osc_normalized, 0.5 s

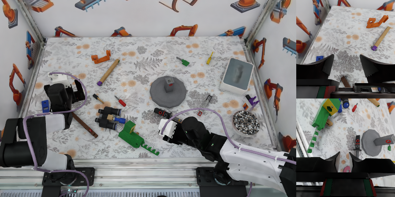R 179 -95 61, 50 68 -54, 86 -34 38, 31. L 367 351 72, 90 21 -38, 23 -97 1, 92. Camera -177 -3 948, 50 -1 -87, 0 -100 1

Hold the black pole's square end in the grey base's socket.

[0.190, -0.257, 0.108, -0.118, 0.475, -0.089, 0.13, 0.000, 0.000, 0.000, 0.000, 0.000, 0.000, -1.00]
